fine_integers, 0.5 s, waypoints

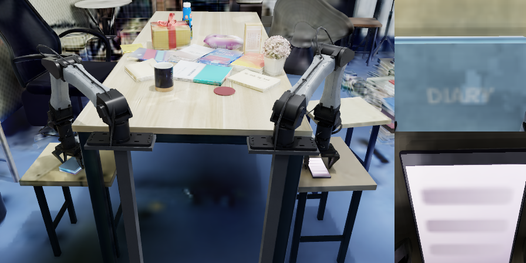R 264 -468 -256, -1 -1 -100, 3 -100 1, 91. L 265 546 -280, -3 -4 -100, -34 -94 5, 96. Camera -930 -32 580, 87 4 -50, 5 -100 0
26409,-46764,-25617,31266,417,-211,9086,26538,54600,-28006,30480,-5278,-307,9628

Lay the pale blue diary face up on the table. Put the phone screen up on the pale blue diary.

26394,-46752,-25655,31263,424,-205,9014,26610,54686,-28221,30583,-5317,-249,9762
